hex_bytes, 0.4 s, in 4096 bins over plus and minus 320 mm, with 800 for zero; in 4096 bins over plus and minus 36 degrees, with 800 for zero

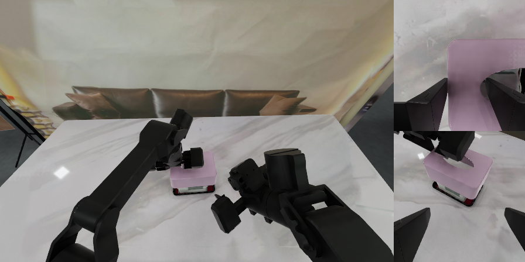R 87 411 202, -42 70 58, 81 0 58, 85. L -79 490 324, -3 95 31, 100 1 8, 40. Camera 617, -1 70 71, 100 1 0

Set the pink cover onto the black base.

8008008008008008000007E17FA84B7F57D380E900
